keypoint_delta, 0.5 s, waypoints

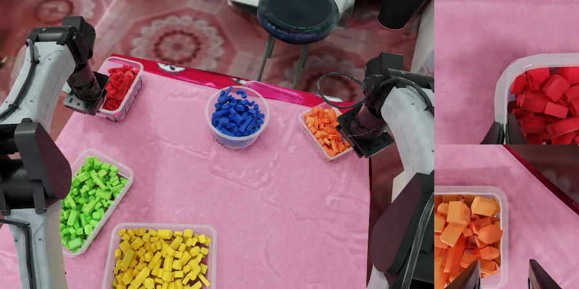R 312 626 316, 13 99 10, 47 3 -88, 37. L -305 644 429, -12 99 9, 29 -5 96, 4. Camera 702, 0 89 45, 100 0 0

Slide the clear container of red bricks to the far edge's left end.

R500521502504501498499500506 L495504498492501491495499499
